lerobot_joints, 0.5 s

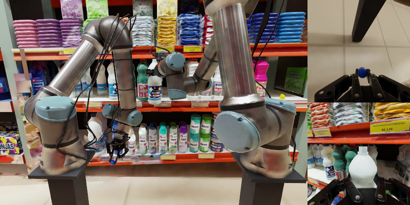R joints 123 -74 132 -223 -103 -176, 464 40 767, 91 32 -26, 33 -94 0, 65. L joints 51 -47 132 -150 -89 -35, 319 273 303, -32 29 -90, 11 96 27, 27. Camera -553 -1 866, 97 5 -25, 4 -100 -2
{"right_j1.pos": 123.3, "right_j2.pos": -74.2, "right_j3.pos": 132.3, "right_j4.pos": -222.6, "right_j5.pos": -103.0, "right_j6.pos": -176.2, "right_grip.pos": 74, "left_j1.pos": 51.4, "left_j2.pos": -47.1, "left_j3.pos": 132.5, "left_j4.pos": -150.0, "left_j5.pos": -88.7, "left_j6.pos": -35.4, "left_grip.pos": 30}

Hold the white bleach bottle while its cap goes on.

{"right_j1.pos": 123.3, "right_j2.pos": -74.2, "right_j3.pos": 132.3, "right_j4.pos": -222.6, "right_j5.pos": -103.0, "right_j6.pos": -176.2, "right_grip.pos": 28, "left_j1.pos": 51.0, "left_j2.pos": -60.0, "left_j3.pos": 141.8, "left_j4.pos": -138.0, "left_j5.pos": -87.9, "left_j6.pos": -45.3, "left_grip.pos": 0}
